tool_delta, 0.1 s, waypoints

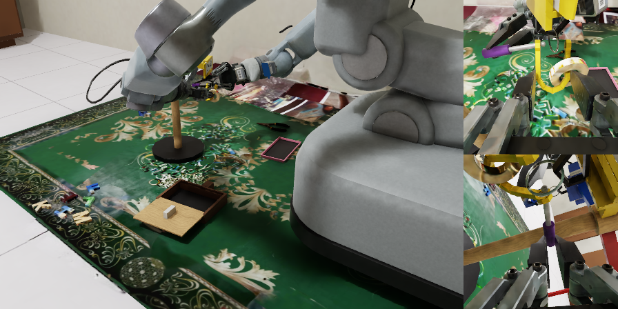R -110 468 1319, -90 10 -42, -20 -95 22, 10. L -77 475 1255, 49 38 79, 85 -1 -52, 35. Camera 696, 0 48 88, 100 1 0

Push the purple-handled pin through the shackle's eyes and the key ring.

R503502501497502495490 L501499500500500500465
